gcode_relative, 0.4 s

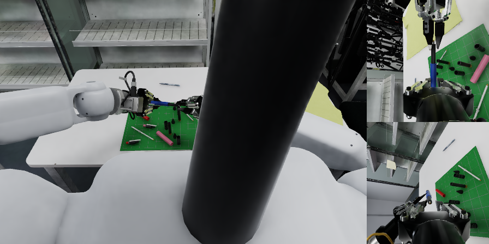R 510 48 142, 53 78 -32, 0 -38 -93, 28. L 554 119 118, 63 -47 -61, -64 12 -76, 15. Camera -102 29 688, 70 1 -71, -2 -100 -3

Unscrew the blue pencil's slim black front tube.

T1 G91 G1 X5.2 Y8.5 Z-3.0 A0.0 B0.0 C0.0 S28.4
T2 G91 G1 X-0.5 Y0.0 Z-0.3 A0.0 B0.0 C0.0 S0.0
